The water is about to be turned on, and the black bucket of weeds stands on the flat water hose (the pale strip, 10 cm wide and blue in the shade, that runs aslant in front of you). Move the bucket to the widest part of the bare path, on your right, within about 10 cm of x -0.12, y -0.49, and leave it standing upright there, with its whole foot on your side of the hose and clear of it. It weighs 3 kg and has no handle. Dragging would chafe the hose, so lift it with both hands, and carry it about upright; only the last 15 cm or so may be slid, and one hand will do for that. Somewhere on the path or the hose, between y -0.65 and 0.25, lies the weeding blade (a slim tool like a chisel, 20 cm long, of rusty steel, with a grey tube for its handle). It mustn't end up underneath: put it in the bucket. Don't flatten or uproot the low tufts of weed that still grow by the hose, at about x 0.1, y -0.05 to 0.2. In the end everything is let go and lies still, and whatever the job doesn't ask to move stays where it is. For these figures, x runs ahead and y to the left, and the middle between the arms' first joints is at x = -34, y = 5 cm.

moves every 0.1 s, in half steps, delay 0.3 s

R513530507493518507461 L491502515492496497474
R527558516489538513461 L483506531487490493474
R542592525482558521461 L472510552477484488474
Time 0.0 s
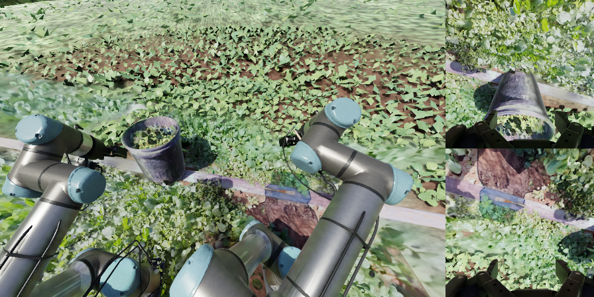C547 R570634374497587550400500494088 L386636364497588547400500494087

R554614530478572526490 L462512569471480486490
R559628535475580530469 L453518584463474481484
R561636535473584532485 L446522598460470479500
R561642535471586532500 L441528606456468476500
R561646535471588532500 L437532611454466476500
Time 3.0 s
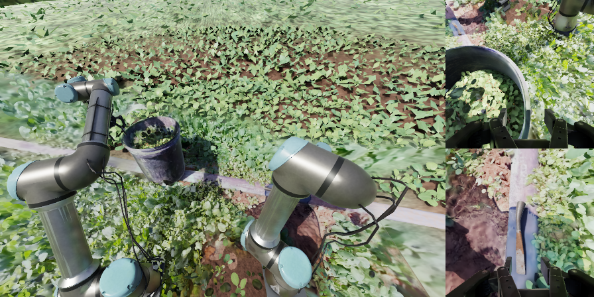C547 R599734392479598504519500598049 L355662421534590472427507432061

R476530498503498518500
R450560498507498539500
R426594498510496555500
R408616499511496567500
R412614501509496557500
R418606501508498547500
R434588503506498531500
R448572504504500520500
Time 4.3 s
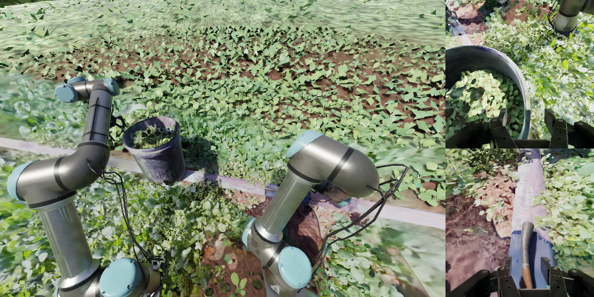C547 R582758393446583509517500599049 L355662421534590472427507432061

R494506502
R496502500500500500461
R498502500500500500475
R498500500500500500487
R498500500500500500487
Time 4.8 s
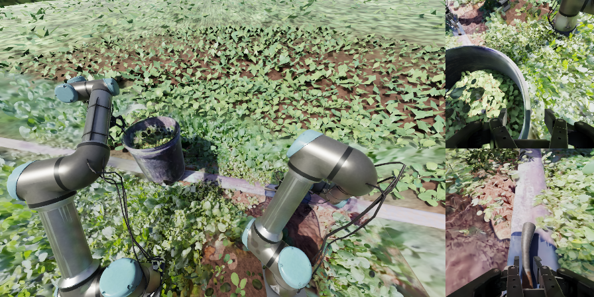C547 R580760393445583509517500599013 L355662421534590472427507432061

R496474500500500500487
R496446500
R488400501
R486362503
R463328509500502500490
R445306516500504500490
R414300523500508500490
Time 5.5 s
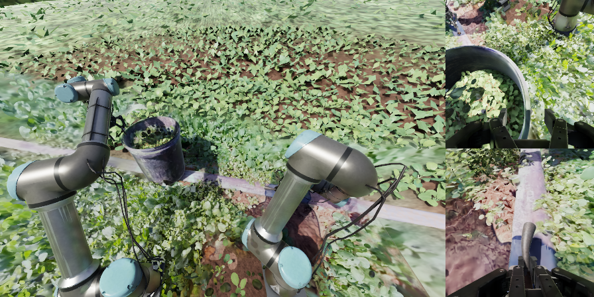C547 R579753393445583509517500599013 L355662421534590472427507432061

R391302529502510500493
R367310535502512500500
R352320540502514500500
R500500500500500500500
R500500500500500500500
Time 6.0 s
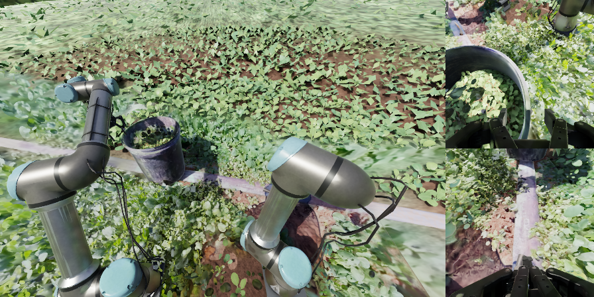C547 R567725396445583511520501598000 L355662421534590472427507432061

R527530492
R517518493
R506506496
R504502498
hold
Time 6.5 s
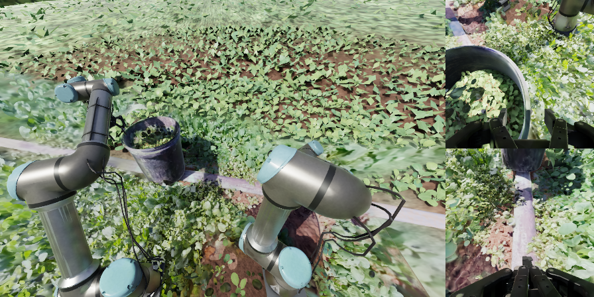C547 R563720397445583512522500598000 L355662421534590472427507432061

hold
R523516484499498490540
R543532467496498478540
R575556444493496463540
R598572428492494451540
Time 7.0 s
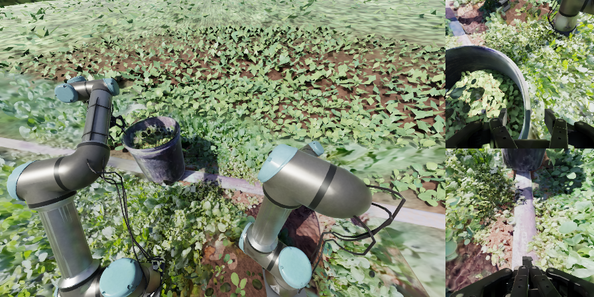C547 R563720397445583512522500598000 L355662421534590472427507432061

R611582419491492443535
R617586413489492441520
R609578420490492445505
R598568428492494451500
R581556442493496459500
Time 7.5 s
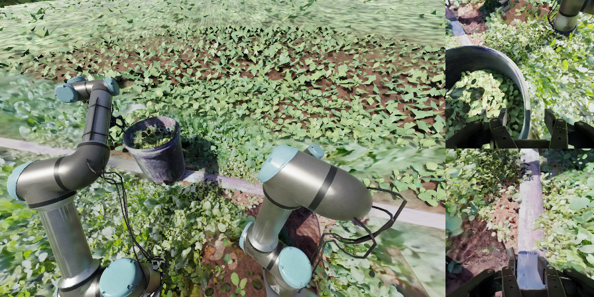C547 R576730388465593507519500598040 L355662421534590472427507432061

R566546451495496467500
R545532467496498478500
R530520478497498486500
R515510489499498492500
R508504495
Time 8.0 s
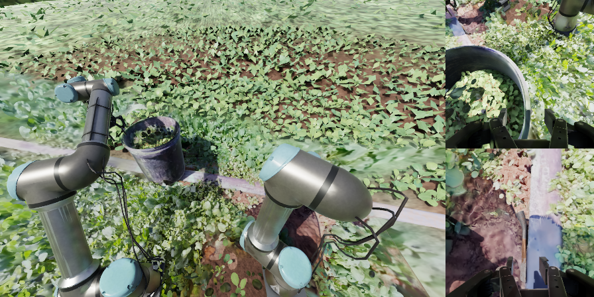C547 R589740378486599502516500599044 L355662421534590472427507432061

R504502498
hold
hold
hold
hold
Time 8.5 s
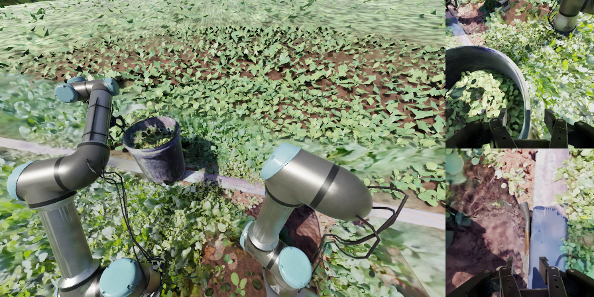C547 R591741377490599501515500599044 L355662421534590472427507432061

R466516501508502501486
R434532503514504499486
R387554507524506500486
R351572510532506499490
R337582511536508499493
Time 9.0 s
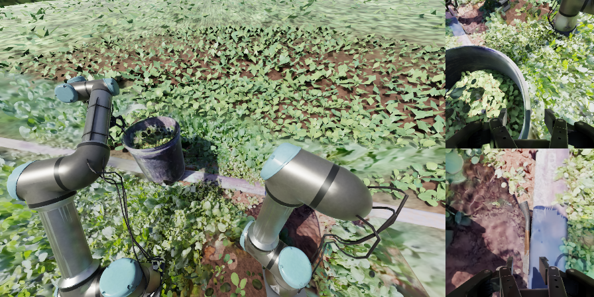C547 R589742377490599503515499599044 L355662421534590472427507432061

R333586511538508499500
R357586513532506499500
R385584513526504500500
R419576514518502499500
R445568514512502501500
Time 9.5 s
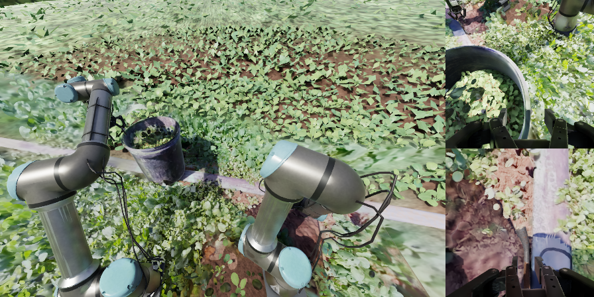C547 R567754379492598520519482596030 L355662421534590472427507432061

R465556513506502500500
R477546512
R485536509
R491530509
R495520508
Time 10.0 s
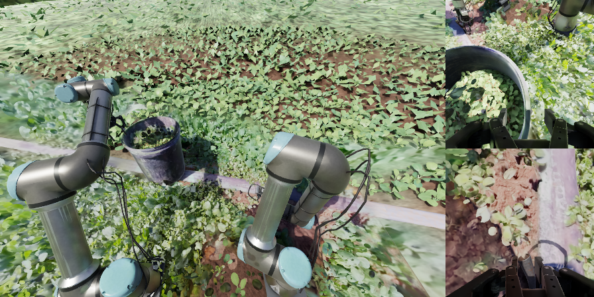C547 R557764380492596528520474595030 L355662421534590472427507432061

R498512506
R500506504
R500502504
hold
hold
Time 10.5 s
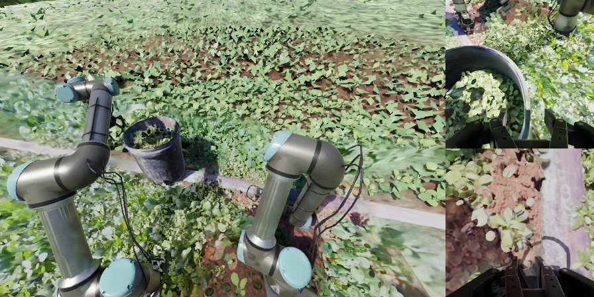C547 R556768381492596528520474594030 L355662421534590472427507432061

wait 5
R500504500
R500506500
R500506502
R500506502
R500504500500498500500
R500502496
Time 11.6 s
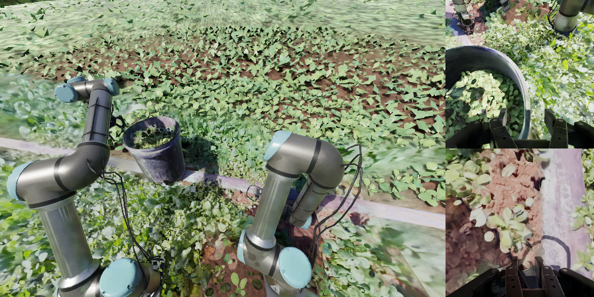C547 R556768382492596528521474594030 L355662421534590472427507432061

R501500488490492501500
R502498480482490503500
R502492472472486504500
R503488468463484505500
R503484462461482505500
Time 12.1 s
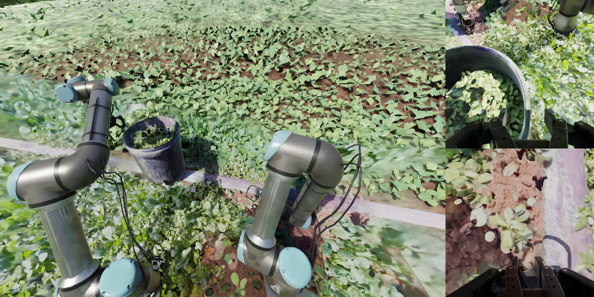C547 R556769381491596525519477595030 L355662421534590472427507432061

R501482458459480505500
R501482458463480505500
R501484460466480503500
R501486468476486502500
R500500500500500500500
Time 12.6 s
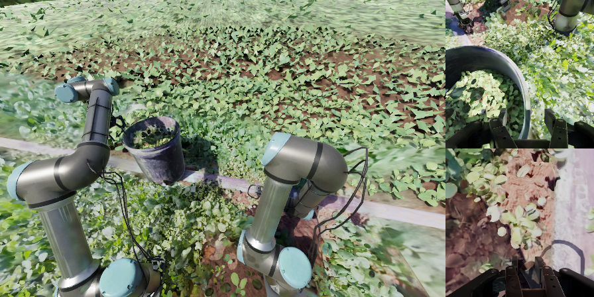C547 R557767377487599507511494599031 L355662421534590472427507432061

R500500500
R500502504
R500502504
hold
hold
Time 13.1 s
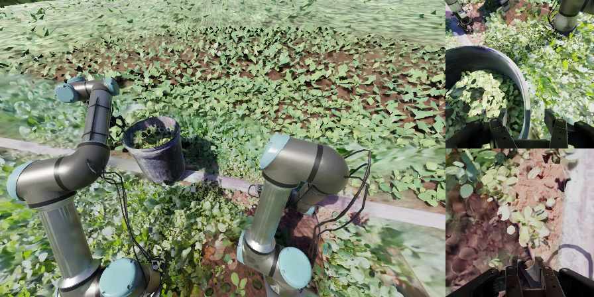C547 R557766375487599502508499600031 L355662421534590472427507432061

hold
hold
hold
hold
hold
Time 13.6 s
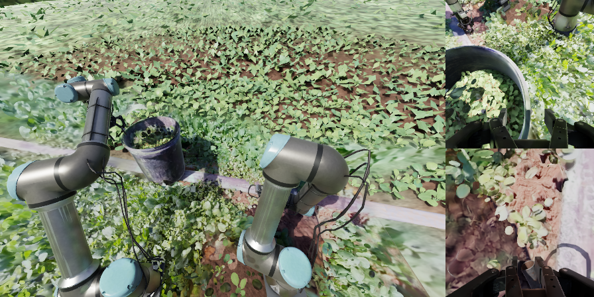C547 R557766376487599504509498600031 L355662421534590472427507432061

R502476502498500502500
R504454506500500504500
R541440511503500512509
R579432518507502519509
R613444519508502523509
R635458519510504525509
